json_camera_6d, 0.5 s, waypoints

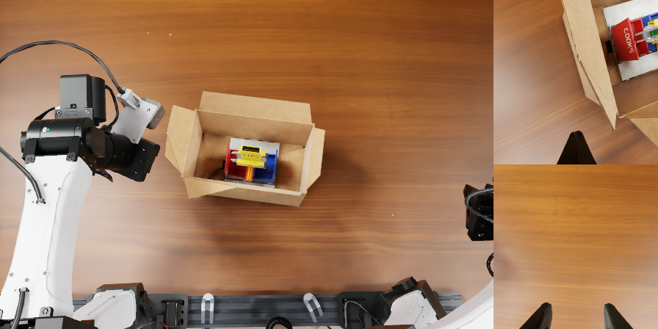R 406 47 727, -3 -54 84, 100 -2 2, 35. L -175 -14 754, 32 6 94, 88 35 -32, 0. Camera 896, 0 -30 -95
{"right": {"position": [0.406, 0.047, 0.727], "rotation": [-0.006, -0.844, -0.536, 1.000, -0.021, 0.022], "gripper": 0.035}, "left": {"position": [-0.175, -0.014, 0.754], "rotation": [0.351, -0.934, -0.065, 0.879, 0.352, -0.322], "gripper": 0.000}}

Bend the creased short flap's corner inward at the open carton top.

{"right": {"position": [0.406, 0.047, 0.727], "rotation": [-0.004, -0.844, -0.536, 1.000, -0.019, 0.023], "gripper": 0.036}, "left": {"position": [-0.121, -0.019, 0.746], "rotation": [0.328, -0.941, -0.080, 0.890, 0.336, -0.307], "gripper": 0.000}}
